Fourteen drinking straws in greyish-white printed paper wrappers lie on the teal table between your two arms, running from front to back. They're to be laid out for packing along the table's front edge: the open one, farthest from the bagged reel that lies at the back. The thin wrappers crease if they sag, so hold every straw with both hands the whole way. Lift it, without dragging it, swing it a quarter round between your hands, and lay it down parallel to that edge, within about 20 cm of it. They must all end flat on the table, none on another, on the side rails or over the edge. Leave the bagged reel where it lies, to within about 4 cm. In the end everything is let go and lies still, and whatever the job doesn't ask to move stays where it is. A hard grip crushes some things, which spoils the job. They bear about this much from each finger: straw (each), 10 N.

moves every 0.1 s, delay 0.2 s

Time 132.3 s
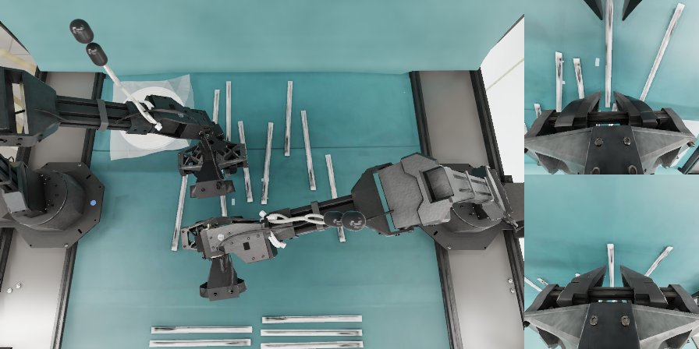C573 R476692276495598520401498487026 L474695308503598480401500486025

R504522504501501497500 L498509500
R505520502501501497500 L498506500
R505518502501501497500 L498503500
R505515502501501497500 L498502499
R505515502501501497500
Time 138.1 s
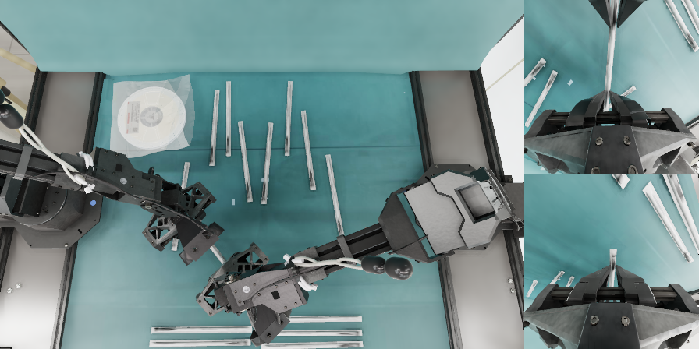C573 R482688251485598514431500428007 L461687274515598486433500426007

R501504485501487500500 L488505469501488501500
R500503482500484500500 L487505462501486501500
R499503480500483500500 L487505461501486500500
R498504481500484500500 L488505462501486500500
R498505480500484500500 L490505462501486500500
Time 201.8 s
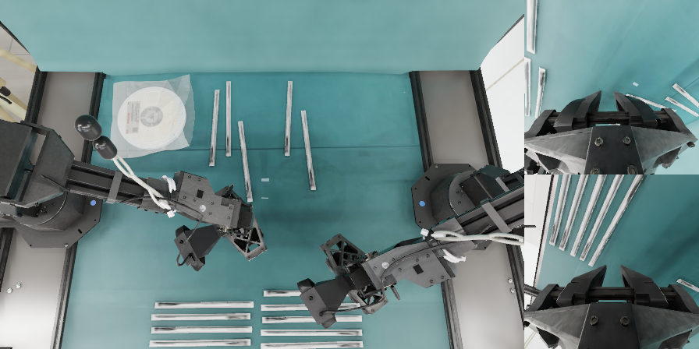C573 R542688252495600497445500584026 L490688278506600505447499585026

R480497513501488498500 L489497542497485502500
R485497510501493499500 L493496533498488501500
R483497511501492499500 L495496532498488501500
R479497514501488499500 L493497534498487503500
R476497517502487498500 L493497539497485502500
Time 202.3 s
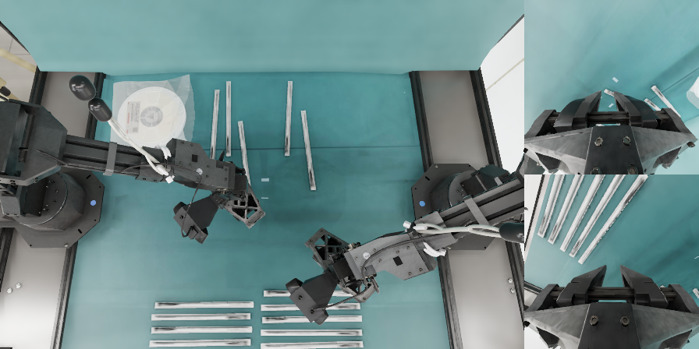C573 R537688256499600499431500573026 L486688292503600503432500574026

R473497521503487499500 L495497545497482502500
R470497523503486499500 L497496545496481502500
R472497521502488499500 L499496539497484502500
R470497524502488499500 L501498536497484502500
R468496526503486499500 L502501536496483502500
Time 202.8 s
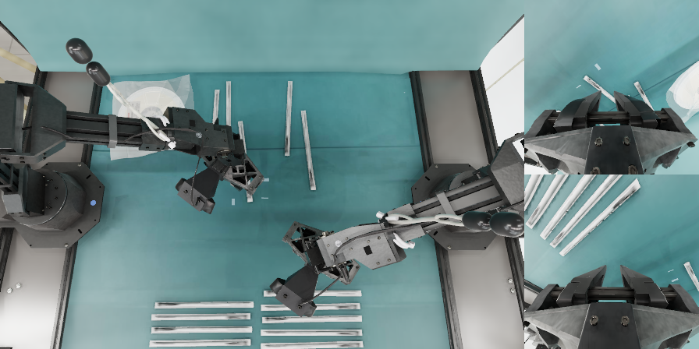C573 R528688264502600502417501556026 L483687308499600499419500558026

R470496524503487500500 L502502532496484502500
R470496527503488500500 L503503531496484502500
R469498528503487500500 L504504529496484502500
R469499529503487500500 L504505527496484502500
R469499531503487501500 L504505526496484501500
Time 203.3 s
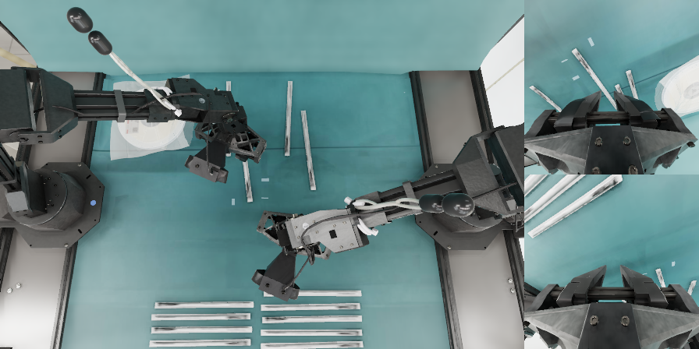C573 R515688275505600508406502534026 L484686322497600494407500536026

R469499532503487501500 L504506524496484501500
R469499532503487501500 L504507522496484501500
R471500534504487501500 L505507520495483501500
R472498534504487502500 L505506517495484500500
R475498532503488502500 L503505516496485500500
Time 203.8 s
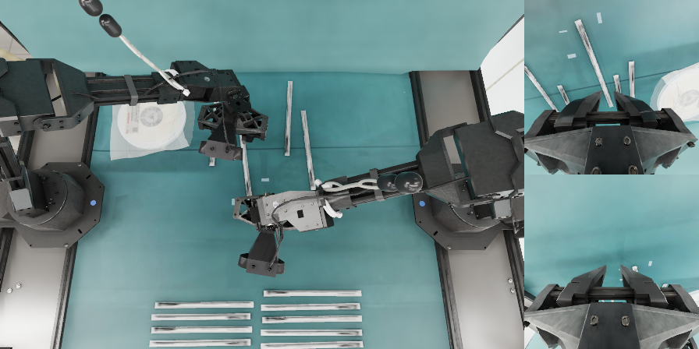C573 R503690287503599514401502512026 L485688331498599488401500514026

R481497523502492502500 L503504512497489500500
R484496520502494502500 L503504509497491500500
R485494517502494502500 L503503507498491500500
R486494517501494502500 L502503507498491500500
R488494516501495502500 L502502507498493499500
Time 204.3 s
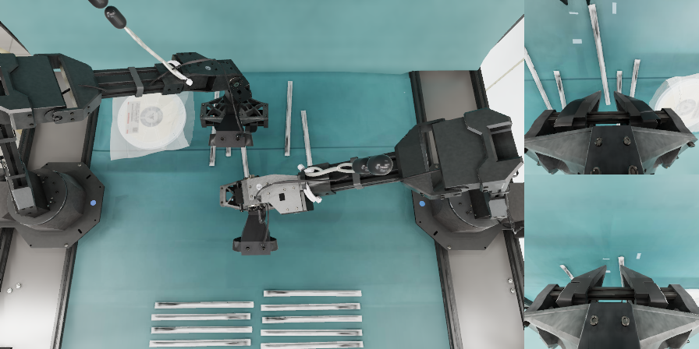C573 R495691297501598518400502497026 L485689334500599483400499498026

R490494514501496502500 L502502507498494499500
R491494512501497502500 L503501507498494499500
R491493511501497502500 L502502507498494500500
R491493511501498502500 L502502506499495500500
R491493511501498502500 L502502506499495500500
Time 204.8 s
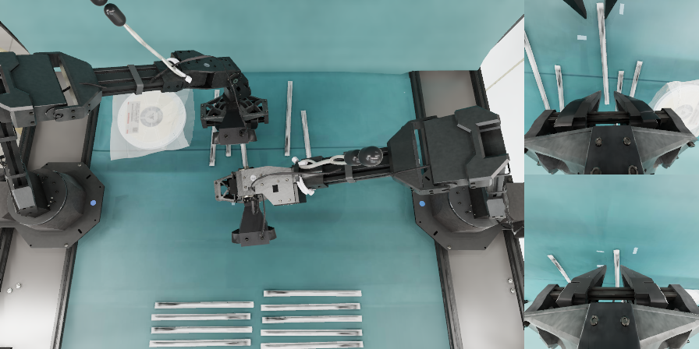C573 R493692301500598519401502489026 L486690335502598482400500491026

R493493509501498502500 L502502505499496500500
R495493507 L501502506499496500500
R496493505 L502501506
R496493504 L502501506
R496493504 L501501504
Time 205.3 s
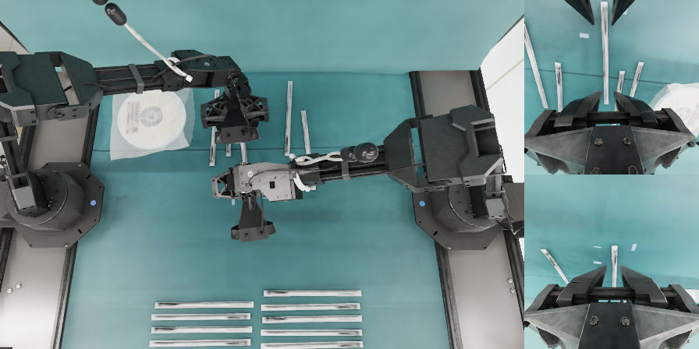C573 R491692303499598520401502486026 L486690335502598481401499488026

R496493504
R497494504
R497494503
R498495501
R498495500
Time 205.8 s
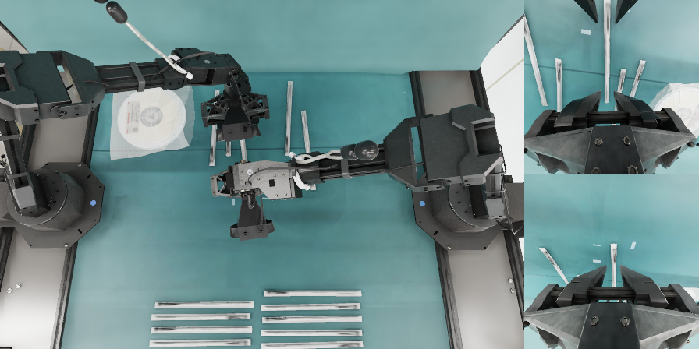C573 R491691304499598520401502487026 L486690337502598481401500486026

R499496499
R499497499
R500497499
R500498499
hold
hold
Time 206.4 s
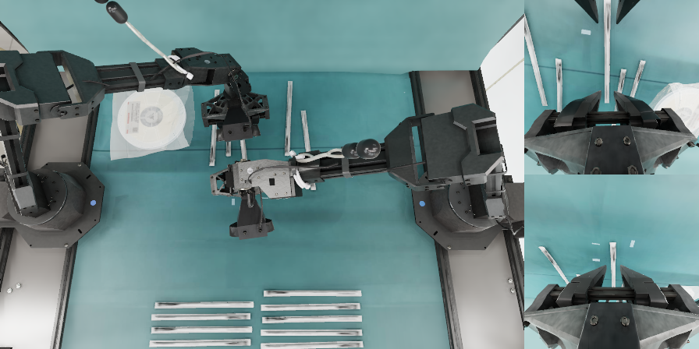C573 R490691304498598520401501487026 L486690337502598481401500486026

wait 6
R500507501 L501507500
R500512502 L501512499
R501514502 L501514499
R502517502 L500513498
R504520501 L498512498
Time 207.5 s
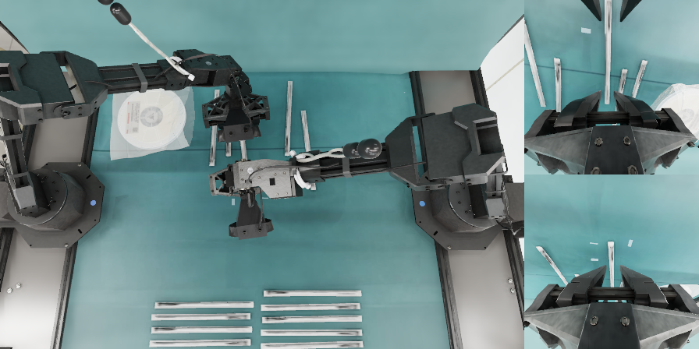C573 R489691304496598520401498486026 L487692337503598481401500485026

R504520502 L497512498
R504519501 L497512498
R505520502500502498500 L497513497
R505520501 L497511497
R504516501 L496509497
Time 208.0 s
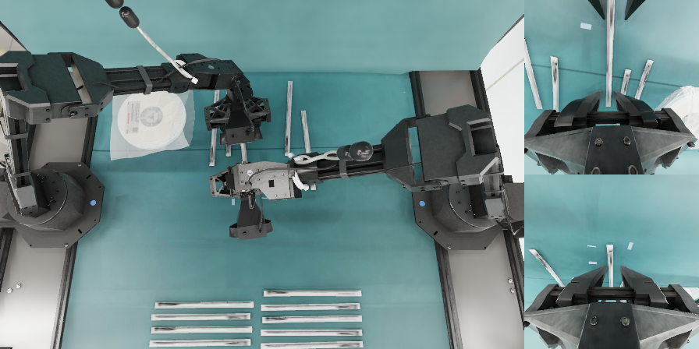C573 R489694304495598520401498486026 L487696337503598481401500484026

R505513502500501497500 L496506497
R505512502500501497500 L497504497
R505512501500501497500 L497504497
R505511501500501497500 L496504497
R505511501500501497500 L497503497
R503508501 L498502498
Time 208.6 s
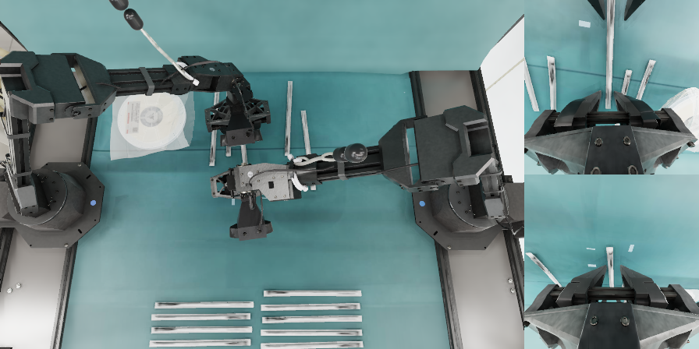C573 R489696304495598520401498487026 L487698337503598481401500484026

R502504501 L499502498
R501502501 L499502499
hold
hold
hold
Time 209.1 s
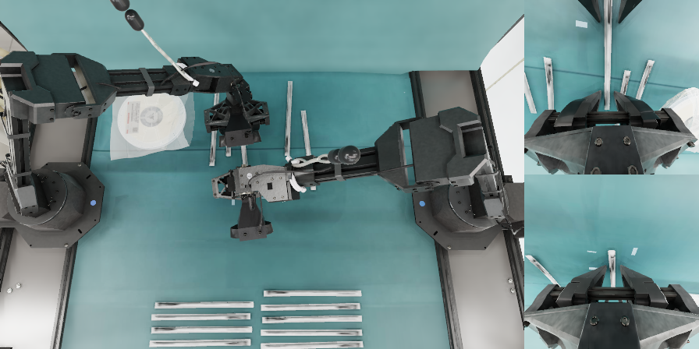C573 R490698304498598520401500487026 L486698337502598481401500485026

hold
L500499499
L500499500
R500499501500500500481 L500499499500501500481
R500499501500500500481 L500499500500501500481
R499499500500500500490 L500499500500500500490
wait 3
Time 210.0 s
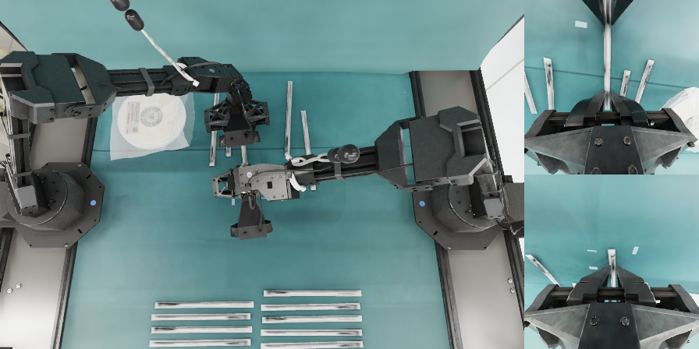C573 R490698305498598520401500488007 L486698337502598481401499486007

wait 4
R500485499 L500484500
R500470499 L500469500
R499472500 L502471501
R498479501 L505478503501501497500
R498488501 L506487504502500497500
R498490501 L506488503502500497500
R498492501 L506488503502500497500
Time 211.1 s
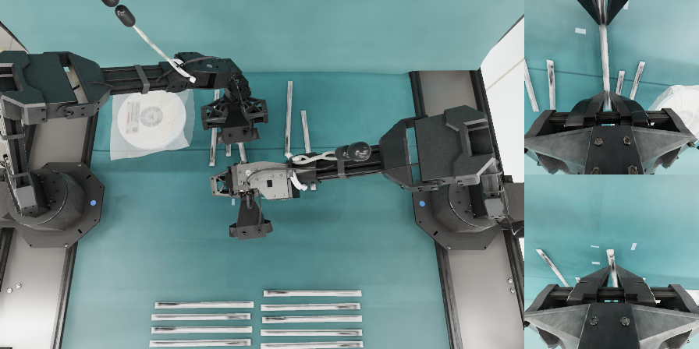C573 R490693304499598520401502488007 L485694336500598479401497486007

R499494501 L506489504501500497500
R499497501 L505491503
L504494501
L503496501
L502498501
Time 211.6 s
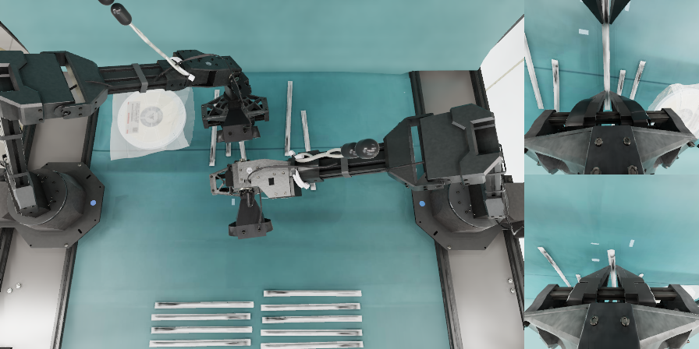C573 R490691305498598520401500488007 L486692336501598480401498486007

hold
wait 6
R501498496500496500500 L496499495500497500500
R502497492500493500500 L493496491500494500500
R501494481500487501500 L486496478500487501500
R502493472500483500500 L480496467500483501500
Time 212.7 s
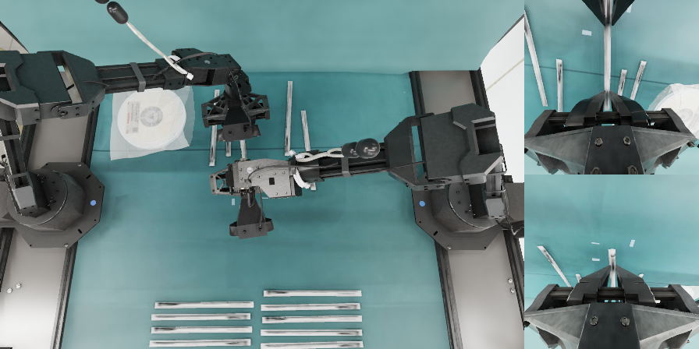C573 R490691305498598520401501485007 L486690336504598481401500484007

R502495472500485500500 L483499468499486501500
R501498471500485500500 L483501466499487501500
R500500471500484500500 L480504464499485502500
R500501472500485500500 L480506464499486502500
R500501471499486500500 L481506462499487502500
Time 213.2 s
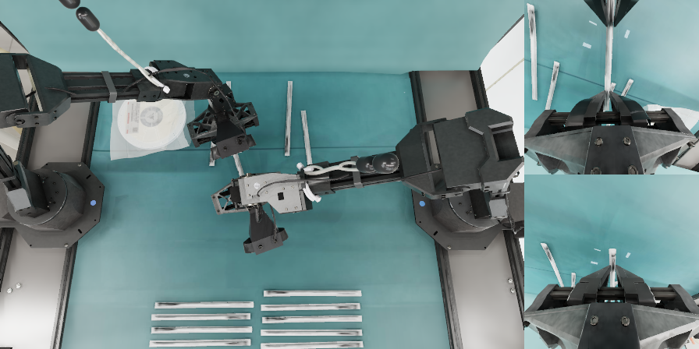C573 R490688295492598519408500462007 L479687324509598482409501459007

R500502470499485500500 L480507460499485502500
R499501470500485500500 L480506459499486502500
R499501470500485500500 L480507458499486502500
R498502470500485500500 L480508457499486502500
R497501470500484500500 L480507457500486501500
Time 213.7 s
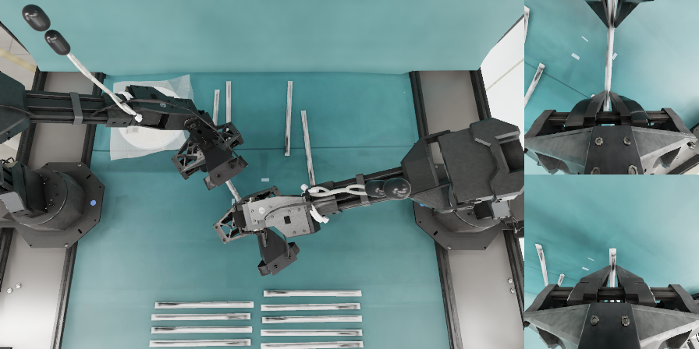C573 R490688282488598517419500442007 L473686309513598484420501440007

R498502481500490500500 L484508470500491502500
R496501481500490500500 L485508470500492502500
R494501479500489500500 L482509467500489503500
R494502474500487500500 L481509460500488503500
R494504473500486500500 L481509457500488502500
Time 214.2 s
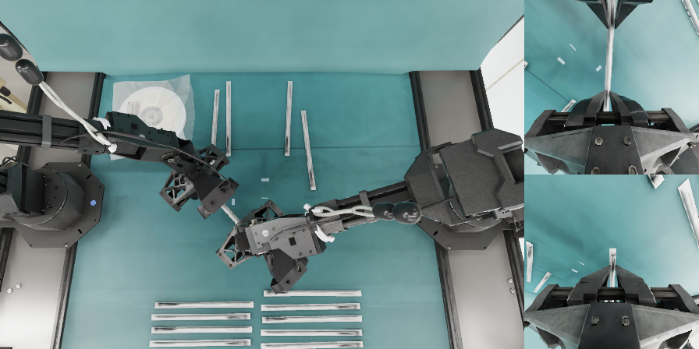C573 R490687272486598514432500427007 L468686295517598487434501425007

R493505474500486500500 L481508458500488502500
R494506480500488500500 L483508466500490502500
R493506480500488500500 L484509466501490502500
R492506480500487500500 L483509464501488502500
R493506483500490500500 L486509471501492502500
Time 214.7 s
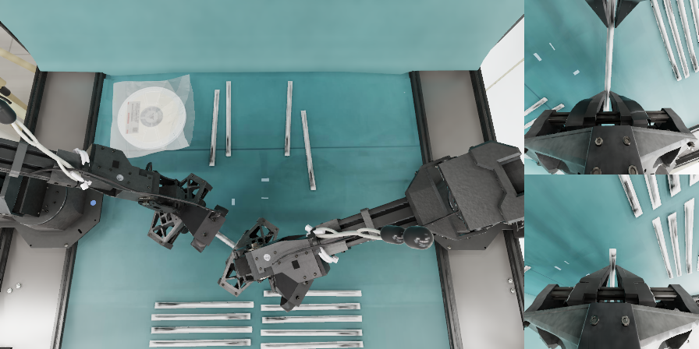C573 R488687262483598510447500415007 L462686280519598489449500414007

R492505483500490500500 L487508470501492501500
R491506482500489500500 L486508467501489501500
R492505487501491500500 L489507474501493501500
R492506485501490500500 L489508473502493501500
R492507484500488500500 L488509471502488501500
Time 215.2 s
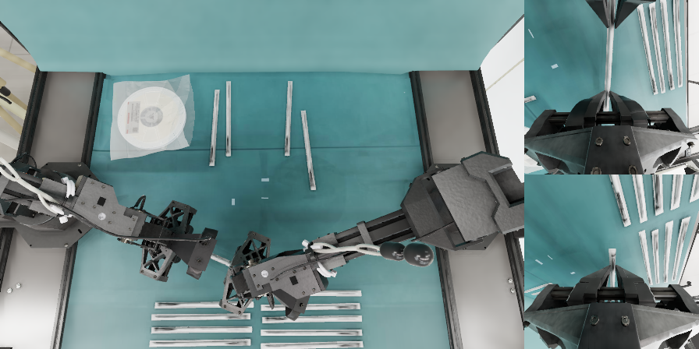C573 R486687252481598507466499406007 L457686263520598491467498406007

R494507487500491500500 L490509476502492501500
R494512484500490499500 L492513474502493502500
R494516482500487499500 L492518472502489502500
R495514485500490499500 L493518476502492502500
R495513486500490500500 L493517477503493502500
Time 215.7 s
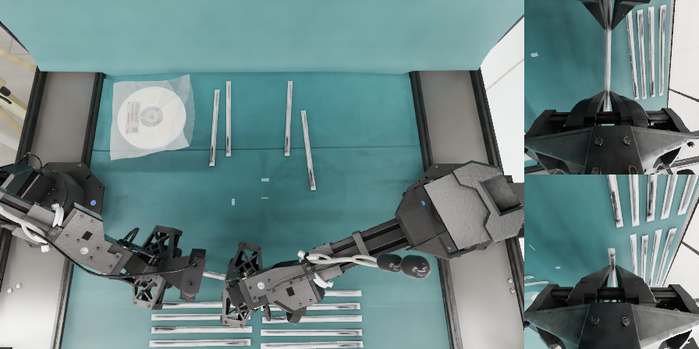C573 R484688246480598503483500402007 L453687252521598494486497401007

R495513487500490499500 L494517480503491502500
R495512487500490500500 L493517480503492502500
R495511489500492500500 L495516484503494502500
R497510493500495499500 L496514491503497502500
R498512496 L497516498503499502500
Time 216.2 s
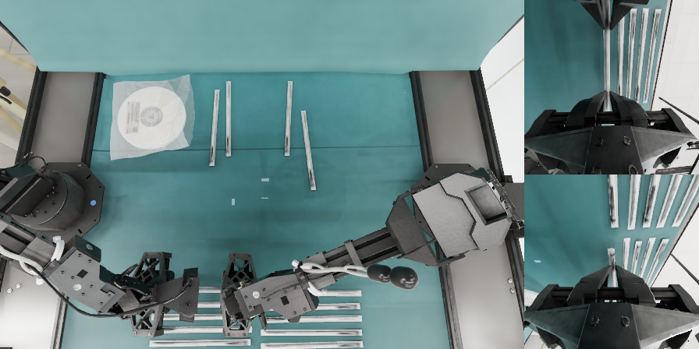C573 R482691241479598500498500400007 L451689242522598497500496400007

R498514498 L498519502503501501500
R499516499 L498521502503501501500
R499516499 L498521503503501502500
R499516500 L497521505504501502500
R499516501 L497521506504501502500
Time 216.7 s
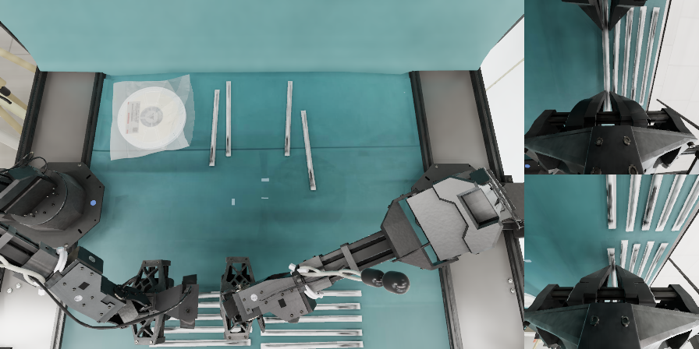C573 R482694240480598499500499400007 L451692239522597497502496400007

R499516501 L497521507503501502500
R499513502 L497518506503501502500
R500511502 L497515507503501502500
R500509502 L496514508504501502500
R500509502 L497513508504501502500
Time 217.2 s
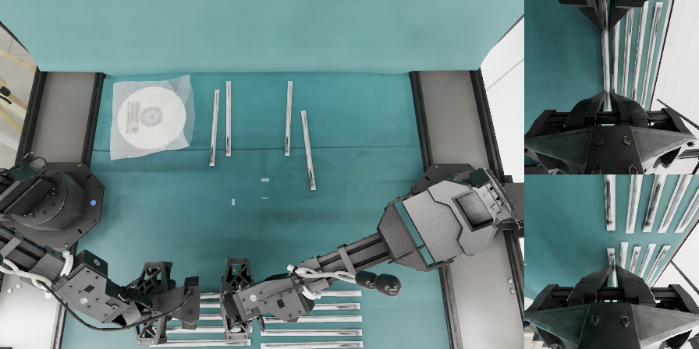C573 R482696240480598499501499400007 L451694239522597497501496400007

R499508503 L496513507503501502500
R500508503 L496514507503500502500
R500506502 L496510507503500502500
R500504501 L497507505
R501502500 L497504503
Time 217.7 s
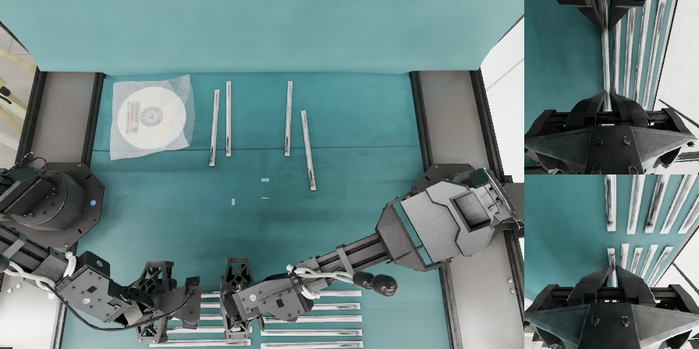C573 R481697240480598499500500400007 L451697240522598498500498400007

L498502502
R501500498 L498501501
R501501498 L498501500
hold
R501500498
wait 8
R500500500500500500514 L500500500500500500515
R500499500500500501514 L500500500500500500515
